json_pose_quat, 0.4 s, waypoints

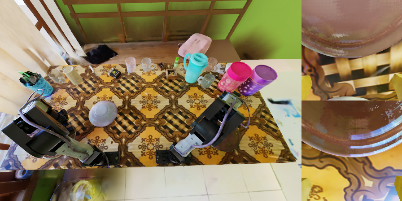R 196 -428 56, 1 3 -100, -82 57 1, 94. L 184 403 57, 0 -3 -100, 82 57 -1, 94. Camera -63 -72 782, 48 -1 -87, -3 -100 0
{"right": {"position": [0.196, -0.428, 0.056], "rotation": [0.012, -0.466, 0.885, 0.012], "gripper": 0.094}, "left": {"position": [0.184, 0.403, 0.057], "rotation": [0.008, 0.466, 0.885, -0.012], "gripper": 0.094}}

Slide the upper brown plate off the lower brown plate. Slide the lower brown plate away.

{"right": {"position": [0.200, -0.438, 0.027], "rotation": [0.037, -0.407, 0.912, 0.017]}, "left": {"position": [0.188, 0.412, 0.028], "rotation": [0.033, 0.408, 0.912, -0.017]}}
